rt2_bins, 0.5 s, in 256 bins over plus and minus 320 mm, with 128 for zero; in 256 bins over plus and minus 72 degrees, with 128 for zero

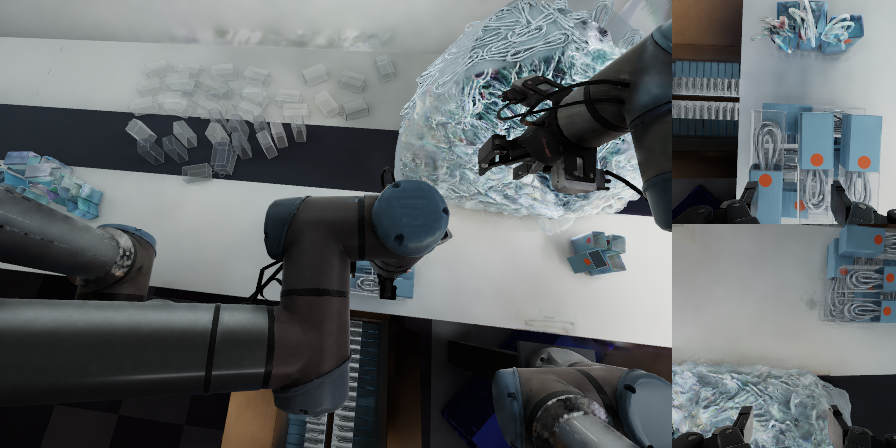R 375 -251 256, 11 14 -98, -1 99 14, 62. L 192 -62 166, 1 -2 -100, 100 2 1, 61. Camera 84 -8 754, 30 9 -95, 12 -99 -6

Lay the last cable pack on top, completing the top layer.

0 128 128 128 128 128 128 73 151 144 147 124 126 134 73
